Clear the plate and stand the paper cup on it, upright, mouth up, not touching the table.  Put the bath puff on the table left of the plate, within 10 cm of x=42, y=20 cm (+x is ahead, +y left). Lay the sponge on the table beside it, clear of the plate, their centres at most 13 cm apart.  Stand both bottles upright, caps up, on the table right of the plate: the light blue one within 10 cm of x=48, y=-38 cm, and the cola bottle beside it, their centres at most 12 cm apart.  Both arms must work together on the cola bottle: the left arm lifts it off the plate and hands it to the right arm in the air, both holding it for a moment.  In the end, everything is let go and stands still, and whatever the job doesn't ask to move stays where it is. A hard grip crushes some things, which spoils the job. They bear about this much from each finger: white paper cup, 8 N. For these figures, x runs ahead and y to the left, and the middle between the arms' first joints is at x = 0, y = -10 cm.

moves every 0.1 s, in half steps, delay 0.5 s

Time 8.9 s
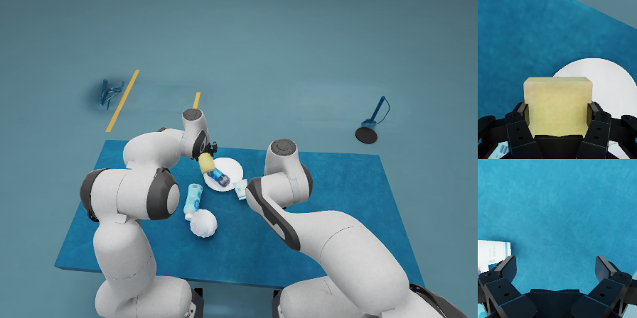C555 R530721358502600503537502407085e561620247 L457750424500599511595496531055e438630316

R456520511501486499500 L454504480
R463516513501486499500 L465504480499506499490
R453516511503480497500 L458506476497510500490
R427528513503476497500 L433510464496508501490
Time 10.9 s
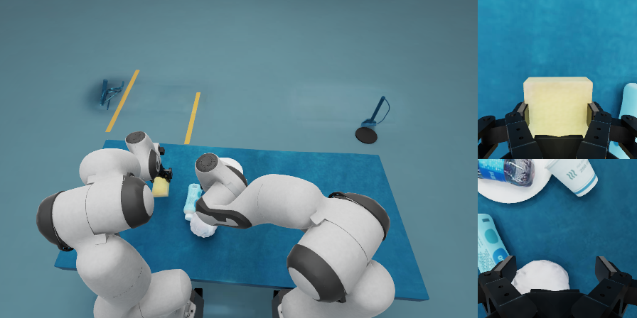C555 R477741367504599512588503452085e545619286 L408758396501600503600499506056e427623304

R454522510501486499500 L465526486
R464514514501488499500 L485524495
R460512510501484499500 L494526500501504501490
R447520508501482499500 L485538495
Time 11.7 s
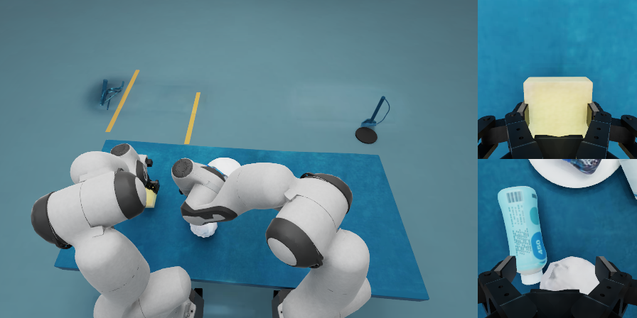C555 R456749371502599516597501477085e536626302 L394769388501600500600499499056e421626308

R477510505501494499500 L497522503
R483510505500494497500 L497518503
R488506505 L496512504
R490504504 L497510503
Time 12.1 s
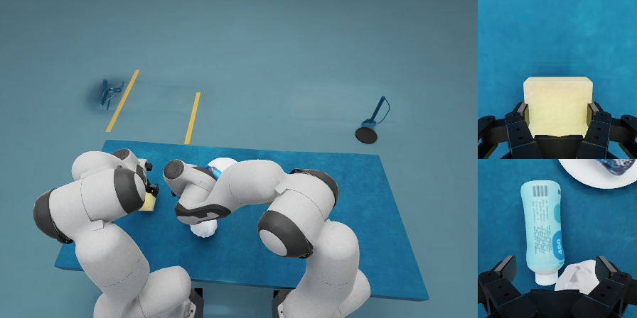C555 R449752372502599516599501485085e532630307 L392773387500600501600500498056e419628311

R496504504 L497512503
L498514504
L498514504
L497508506
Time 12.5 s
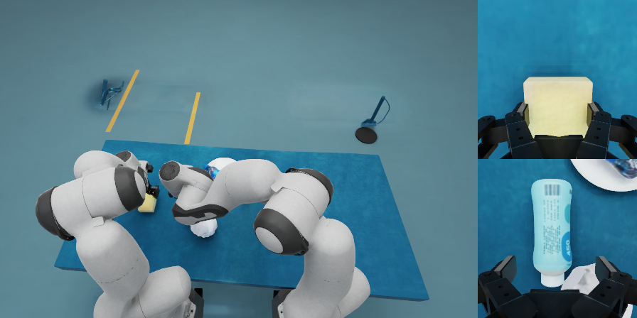C555 R445753372502599517599500490085e531631308 L392777387500600501600500498056e419630314

L498502504
L498502504
hold
hold
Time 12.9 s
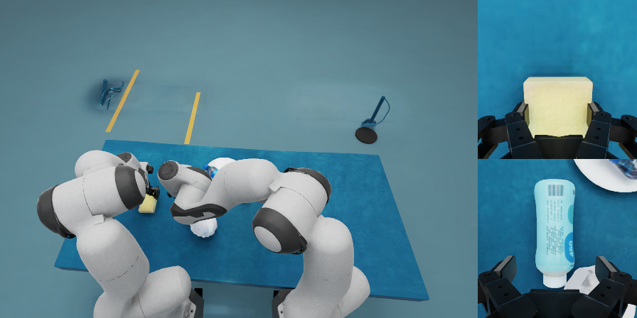C555 R445754373502599517600500490085e530632309 L392779386500600501600500498055e418631315

hold
hold
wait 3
R499520501 L500500500497500500530
R497542506499498501500 L499500499497500500530
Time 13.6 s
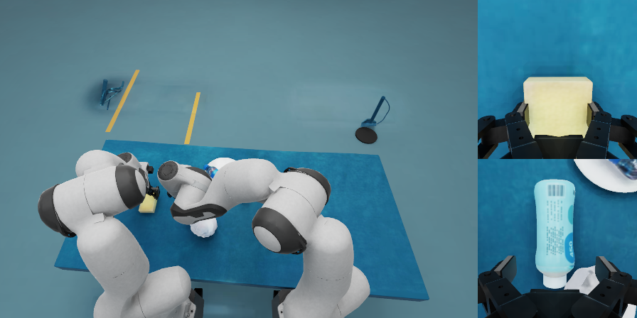C555 R445754373502599517600499490085e530632309 L391780387500600501600500498056e418631316

R495566510 L500500500500500500528
R498570515 L499498499500500500519
R499560514 L500498497500500500510
R497552508
R497540508 L500474500
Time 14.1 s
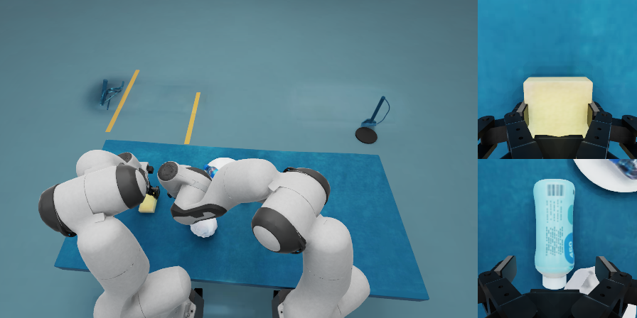C555 R445756373503599517600499490085e529633310 L391780387500600500600500498061e418631316

R498534507 L500452500
R498518507 L500430497
R500510503 L500426497
R499504501 L500438494
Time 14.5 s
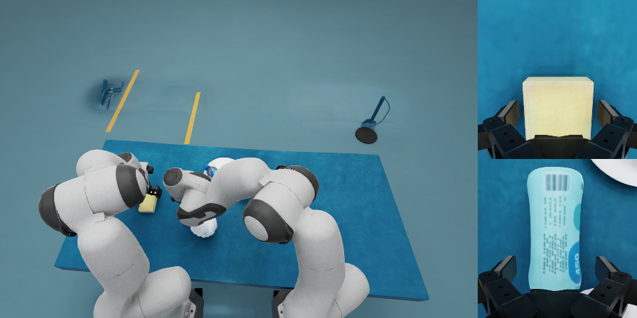C555 R445770375502599516600500491085e525640317 L391780387500600500600500498085e418631315

R499504501500500500460 L500436497
R499502501500500500460 L500434497
R499500501501500501460 L500444497
R500500500500500500469 L499454499
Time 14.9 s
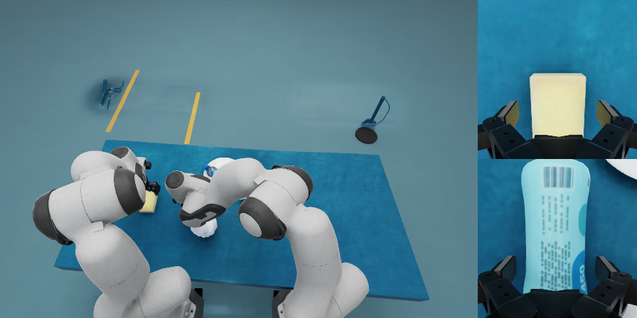C555 R445776376502599516600500491085e523643319 L391769387500600501600500498085e421627309

R501500499500500500478 L500464500
R501500499500500500483 L500474500
R501500499500500500483 L501488499
R501500499500500500483 L499504499
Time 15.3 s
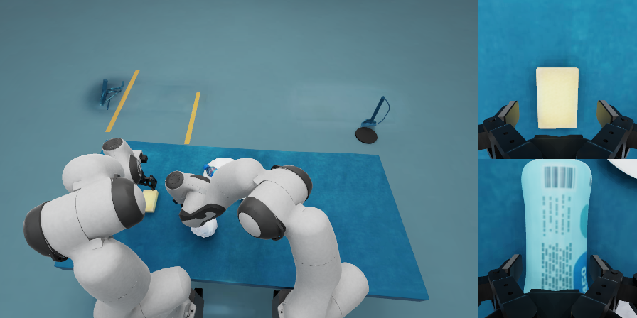C555 R444777376502599516600499491069e523644320 L391756387500600501600500498085e424622300

L500506500
R501478499
R501454499
R499436501
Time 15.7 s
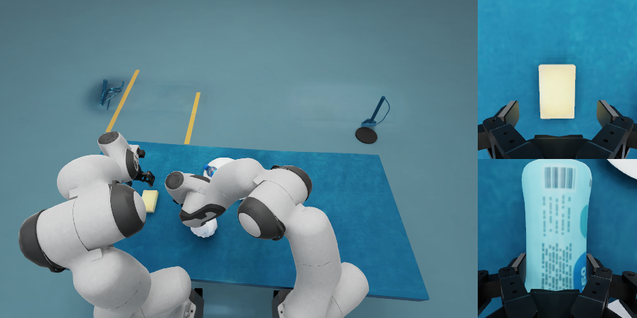C555 R444776377502599516600500491060e523644319 L391749387500600501600500498085e425620296

R497436503
R499456499
R499468499
R499472501
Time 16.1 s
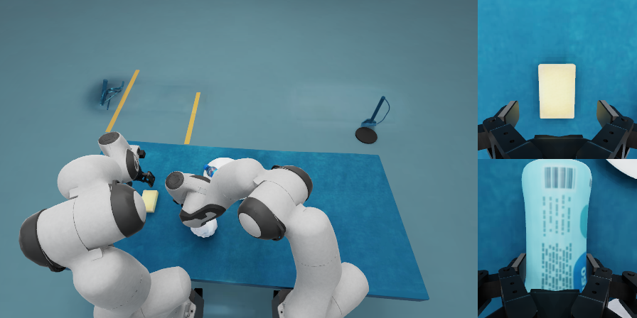C555 R445775376502599516600499491059e523643319 L391750387500600500600500498085e425620296

R497472503
R497476503
R497478503
R497478503
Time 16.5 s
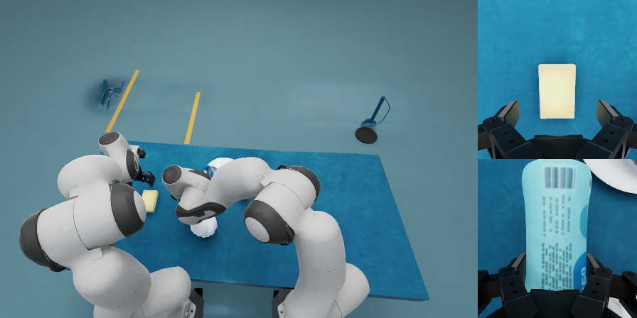C555 R445765376502599516600499491059e526638315 L391750387500600500600500498085e425620296

R497478503
R497478500
R499484501
R499490501
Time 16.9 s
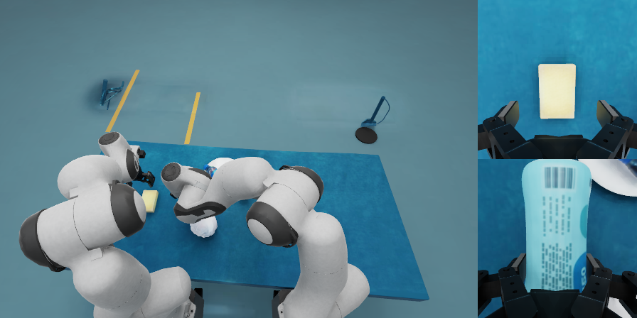C555 R445761376502599516600499491059e527636314 L391750387500600500600500498085e425620296

R497492503
R496492504
R494492503
R497494503
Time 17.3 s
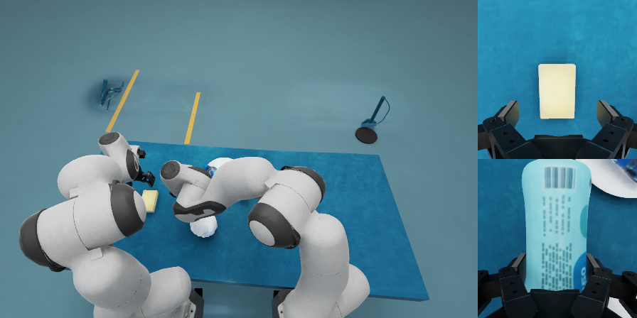C555 R445759376502599516600499491059e528635313 L391750387500600500600500498085e425620296

hold
hold
hold
hold
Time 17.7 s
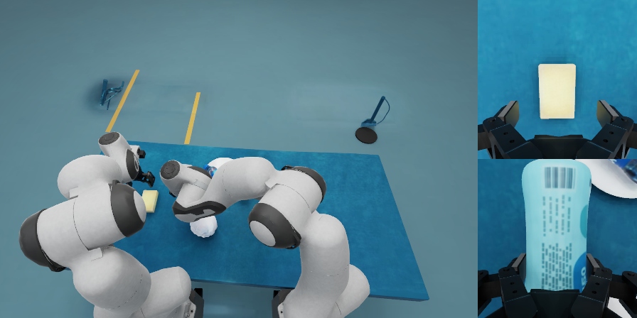C555 R445758376502599516600500491059e528635312 L391750387500600500600500498085e425620296

hold
R500472500
R503444500
R515424502496504504490
R527430500493506507490
R535442503490506510490
R521466499494504505490
R531474498491508508490 L516500493499502501500
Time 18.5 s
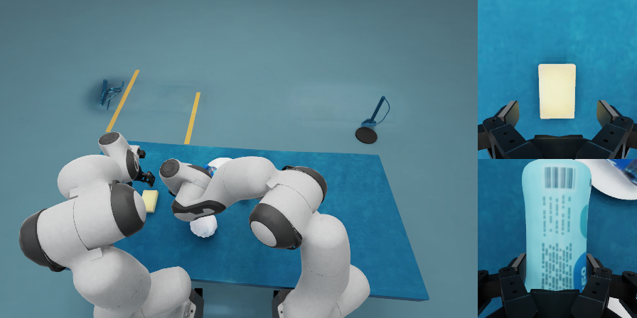C555 R444755377502599516600500491059e530634311 L391750387500600500600500498085e425620296

R547478497485512514490 L533500486496502501500
R565472508482512516490 L542498483
R563474509484512515490 L550494478496504501500
R550490498484512515490 L558496471494506500500
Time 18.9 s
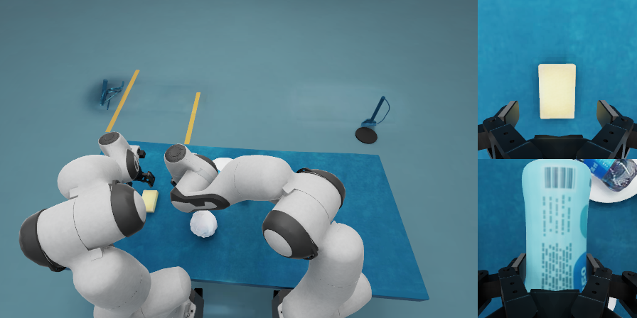C555 R449741377498599512599504487059e536628305 L391750387500600500600500498085e426620296

R551496499484512515490 L569498469493504501500
R559494508485514516490 L566496471494504503500
R558494506484514515490 L562496470494504503500
R558498504484512515490 L565496470493504501500
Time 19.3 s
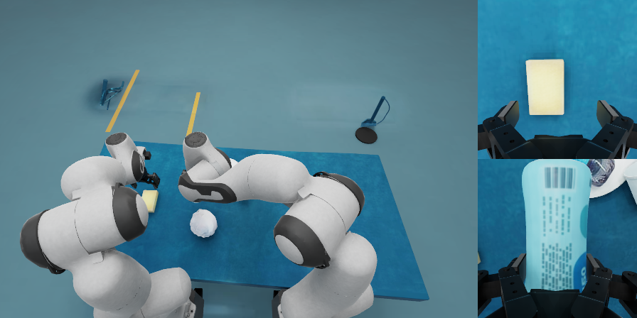C555 R460735378490599502597511478059e542624300 L398750385499600498600501496085e427620294

R558498504484512515490 L565498470493504501500
R558496506484514518490 L566498471493504501500
R559496505484514518490 L566498468493504501500
R558498504484514515490 L566496468493504501500
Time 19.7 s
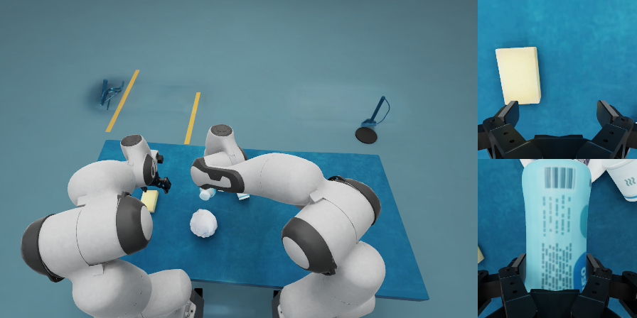C555 R471734379479597492593518467059e546621296 L411750379498600494600502493085e431618289

R556496505484514515490 L566496471494504500500
R555496506484514515490 L568496470494504500500
R558496506484514515490 L568498470493504501500
R559498505484514515490 L568496470493504501500
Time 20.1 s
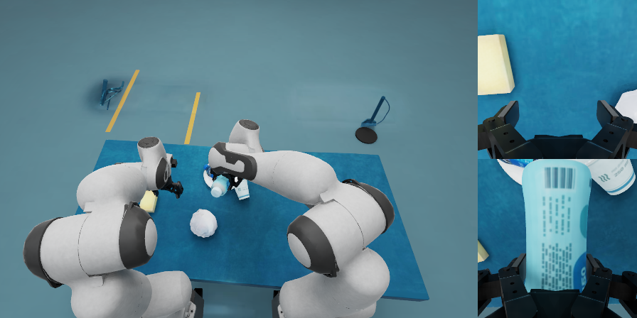C555 R481734380468594484588522457059e549620295 L423750374497599490599502490085e434617285

R556498505484512515490 L566498471493504501500
R561498506482514516490 L566496468493504501500
R565496508481516518490 L566496468493504501500
R558496509482514516490 L559496475
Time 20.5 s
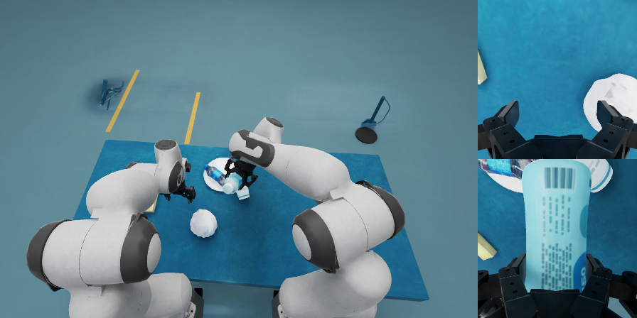C555 R493733381456587477580526446059e553620295 L436750368495599485599503486085e437617282

R558498509482512516490 L545496480497502500500
R561498509481514518490 L535498484494502500500
R555498509484514515490 L527498485
R561496506484514515490 L516498493
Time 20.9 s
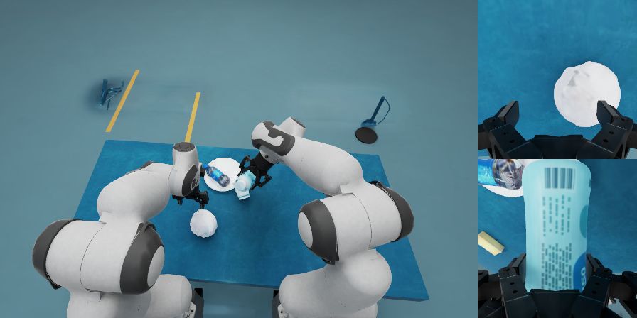C555 R507732382443577472570527434059e557621297 L451750361493598480598504482085e439617279

R555494506481514515490 L504498499
R552496506483512514490
R563500509484514515490
R559496508480514516490
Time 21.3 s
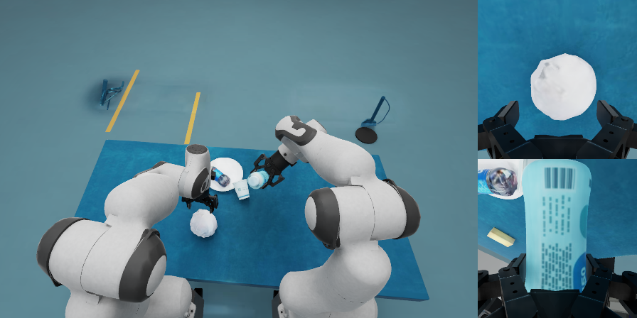C555 R517732383433567469561526425059e561622302 L459749357492597478598504480085e440617278

R554496508481512515490
R562498511482512516490
R559498508480514516490
R554498505481514515490
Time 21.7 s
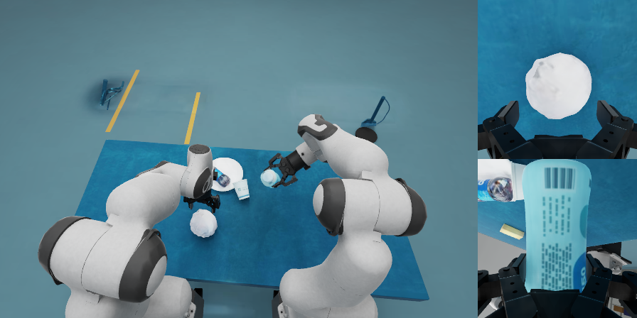C555 R530731384423556469550523417059e567625307 L461749357492597477598504480085e441617279

R561508506484514515490
R558512509481514515490
R556514508481512515490
R555532506485510514490
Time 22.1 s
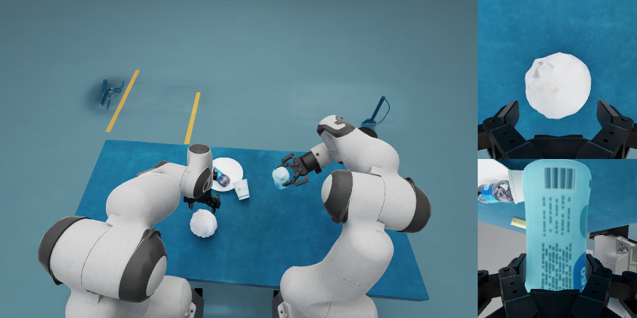C555 R543730386414542471538517409059e575630313 L461749357492597477598503480085e441617279

R544542506485510511490
R542556507484510512490
R531534504490506510490
R520538501494504505490
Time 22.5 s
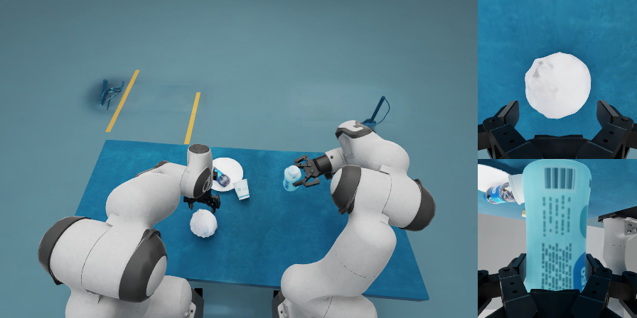C555 R555732387407529476527509404059e583636318 L461749357492597477598503480085e441617279

R507542502494502500490
R506558500493502501490
R510554499493502504490
R508536500
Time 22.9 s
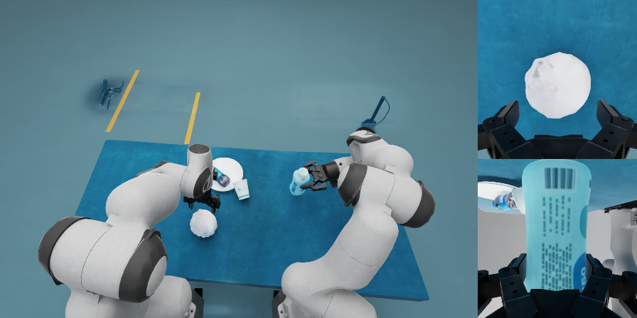C555 R565741388404518481520503402059e590644324 L461749357492597477598503480085e441617279

R503522500
R499520499
R500522497
R500522497
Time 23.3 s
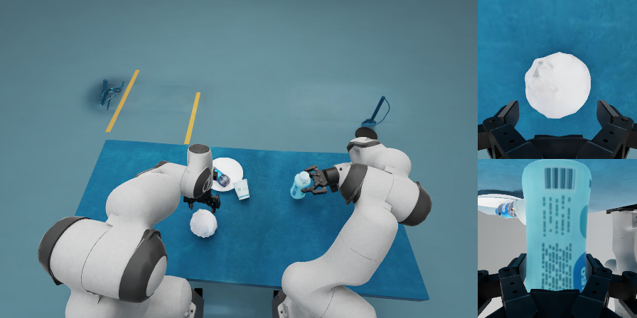C555 R566748388403517482518501402059e594650327 L461749357492597477598503480085e441617279

R503514497
R502512496
R502512496
R502516496
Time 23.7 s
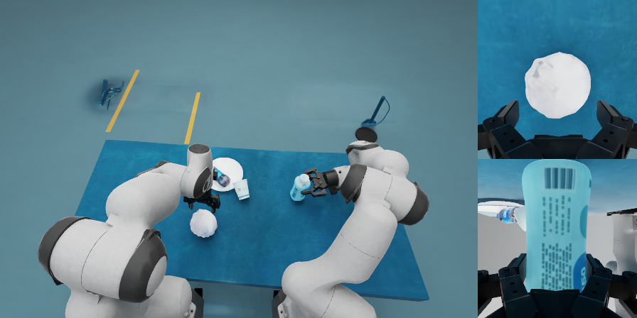C555 R567754389403515483517500401059e596655329 L461749357492597477598503480085e441617279

R500516497
R500510497
R500504497
R502502496
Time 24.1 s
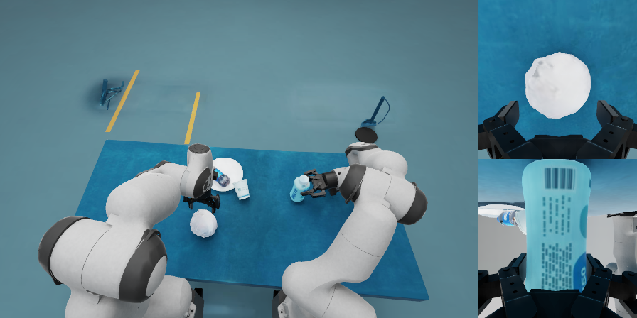C555 R567757389403515483517500401059e596656330 L461749357492597477598503480085e441617279

R500504494
R500502497
hold
hold
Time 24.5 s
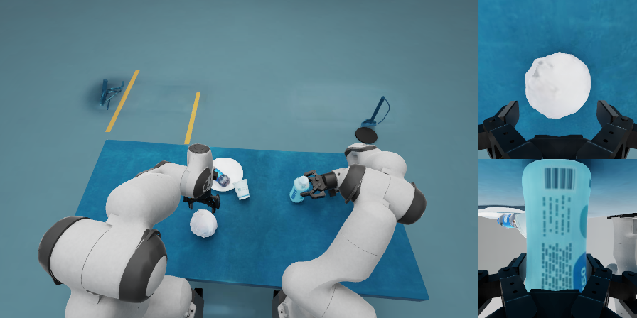C555 R567759389403515483517500401059e597658331 L461749357492597477598503480085e441617279

hold
R501500499500500500526 L497522494
R500500500500500500526 L496546490
R500500500500500500526 L496564487
R501504501501500499518 L496564490
R500506500501500499510 L496548493
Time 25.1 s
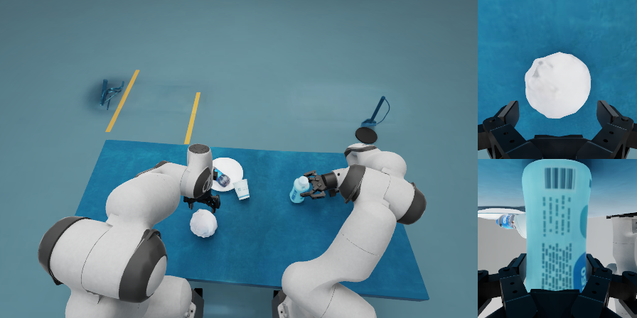C555 R567759388403515483517499402059e597658331 L461749357492597477598503480085e441617279

R499504499 L496540496
R524496502 L497528497
R551488507 L499520499
R570474511500500497500 L499508501501500501462
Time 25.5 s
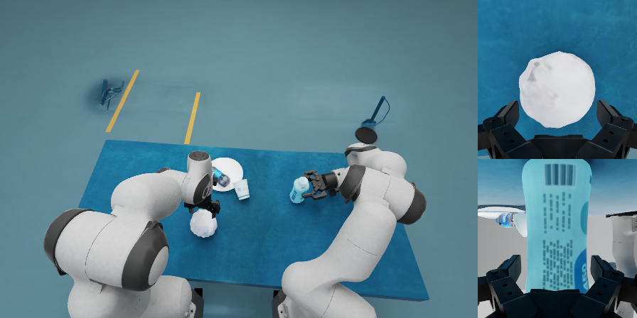C555 R568758388403515482518499402076e597658331 L461756354493597476598502480085e441617283

R570468511500500494500 L500504503501500501462
R558470512500498492500 L500502503501502501466
R541456509504498480500 L499502501500502500476
R530446505505500468500 L499502501500500500477
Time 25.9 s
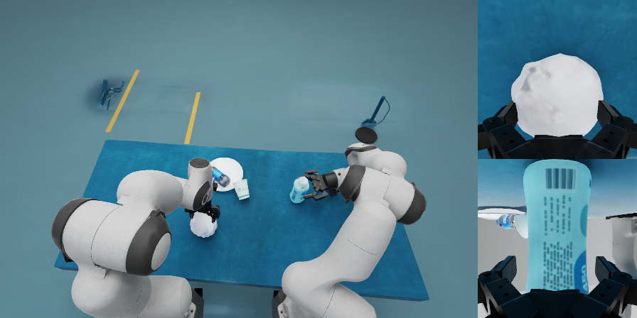C555 R570758389403516483518500402085e597658331 L460765353493597477598503480085e441618289

R516436499507500461500 L499502501500500500477
R504438499506500462500 L501502501500500500477
R503454497506500465500
R506456497507500463500
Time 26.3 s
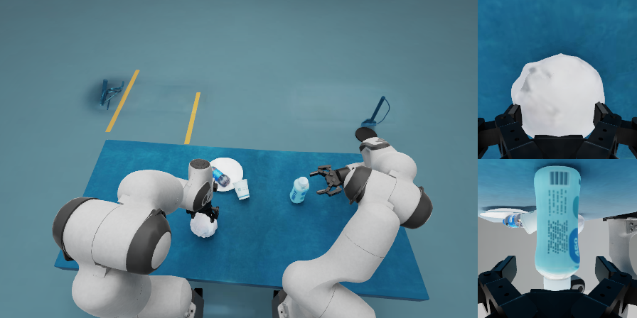C555 R582753391403520483517499401085e600658329 L460765353492597477598503480069e441618290

R506448497506500462500 L500486500
R503446497506500462500 L500470500
R503452497507500463500 L499448499
R504456496506500465500 L500440497
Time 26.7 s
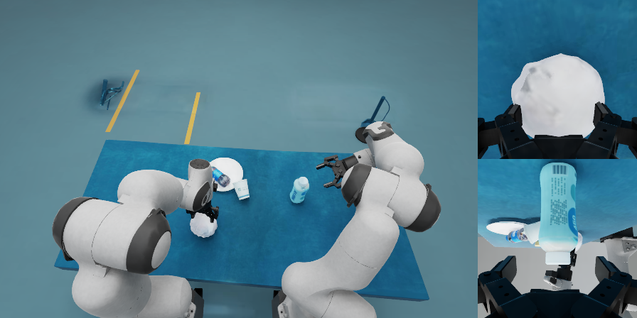C555 R587740392413546484518500402085e590641320 L460766353492597477598503480069e441618290

R504466496504502472500 L500452497
R503474497504500480500 L501466499
R503492497500500492500 L501484499
L500492497
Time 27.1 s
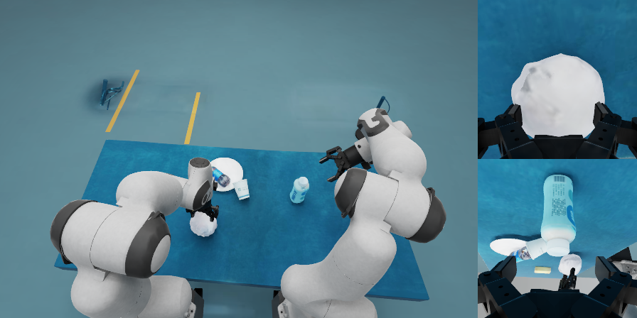C555 R588729393428569487518500402085e580629310 L460762353492597477598503480069e441618287

L500498497
hold
hold
hold
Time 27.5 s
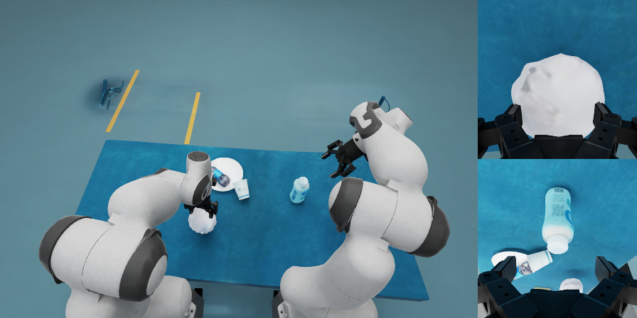C555 R589722392442581489518500402085e574624301 L460754353492597477598503480069e441617279

hold
hold
hold
hold
hold
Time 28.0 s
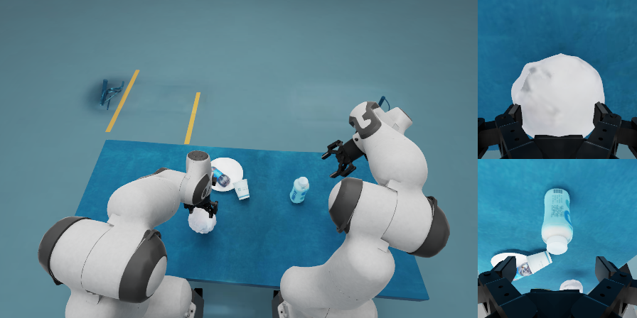C555 R589722392442581489517499402085e574624301 L460754353492597477598503480069e441617279

L481500512500494500490
L461500525500488500490
L442502540500484500490
L440504545499484501490
L448502541499486501490
L446500539500486503490
L442502540501484501490
L440504542500484500490
